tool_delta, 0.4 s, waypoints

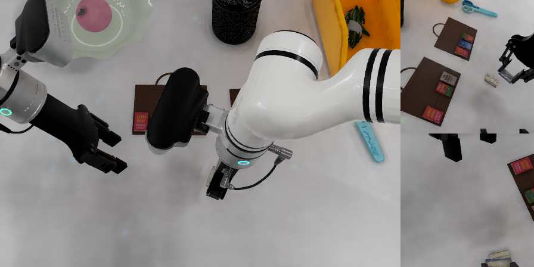R 27 725 222, -12 99 4, 35 1 94, 31. L -121 678 245, 58 80 -14, 26 -35 -90, 39. Camera 785, 0 93 37, 100 0 0

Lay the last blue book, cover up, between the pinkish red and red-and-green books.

R498491449502551499494 L531557463468522463499
